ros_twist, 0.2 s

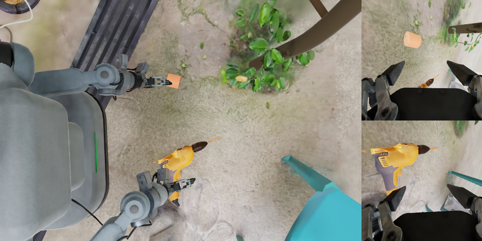R 384 -146 203, 58 10 -81, 79 19 58, 101. L 320 261 180, 62 2 -79, 79 -6 62, 101. Camera 371 22 1318, 1 7 -100, 100 -8 1

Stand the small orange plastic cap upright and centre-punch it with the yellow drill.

right_twist: {linear: {x: -0.020, y: 0.030, z: -0.020}, angular: {x: -0.44, y: 0.07, z: 0.60}}
right_gripper: {position: 0.101}
left_twist: {linear: {x: 0.008, y: 0.027, z: -0.032}, angular: {x: -0.37, y: 0.11, z: 0.63}}
left_gripper: {position: 0.101}
